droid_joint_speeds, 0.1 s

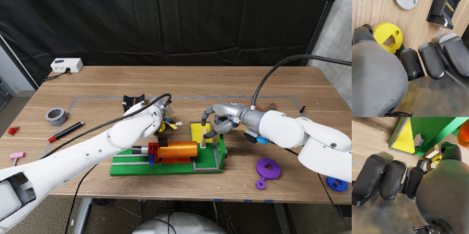R joints -48 -63 -36 -125 -11 -14 14, 488 -81 101, -6 41 -91, -100 -3 5, 42, tips -59 -140 229, -57 -192 228, -27 -140 130, -8 -146 122, 9 -152 116. L joints 25 33 60 -97 80 13 -45, 575 105 15, 13 49 -86, 98 -22 3, 55, tips -65 140 220, -68 209 219, -28 152 127, -9 158 118, 9 162 111. Camera 64 4 642, 67 3 -74, 2 -100 -2

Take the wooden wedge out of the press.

[-0.01, 0.04, -0.05, 0.07, -0.04, 0.05, -0.04, 0.58, 0.000, 0.000, 0.000, 0.000, 0.000, 0.000, 0.000, 0.000, 0.000, 0.000, 0.000, 0.000, 0.000, 0.000, 0.000, 0.00, 0.00, 0.00, 0.00, 0.00, 0.00, 0.00, 0.51, 0.000, 0.000, 0.000, 0.000, 0.000, 0.000, 0.000, 0.000, 0.000, 0.000, 0.000, 0.000, 0.000, 0.000, 0.000]
